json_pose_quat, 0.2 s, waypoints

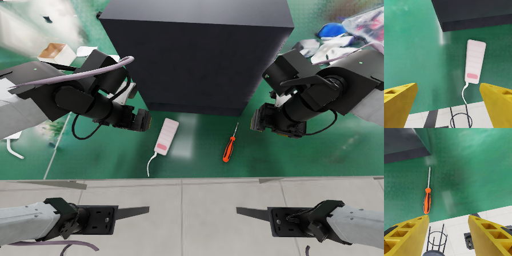R 250 -224 159, 16 -3 -99, -23 -97 0, 57. L 282 201 150, 31 -6 -95, -18 -98 0, 94. Camera 53 -1 563, 44 1 -90, 1 -100 -1
{"right": {"position": [0.250, -0.224, 0.159], "rotation": [0.008, 0.990, -0.117, 0.081], "gripper": 0.057}, "left": {"position": [0.282, 0.201, 0.150], "rotation": [0.015, 0.983, -0.089, 0.158], "gripper": 0.094}}

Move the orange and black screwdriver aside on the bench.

{"right": {"position": [0.245, -0.194, 0.131], "rotation": [0.006, 0.986, -0.156, 0.053]}, "left": {"position": [0.284, 0.172, 0.124], "rotation": [0.009, 0.985, -0.090, 0.147]}}
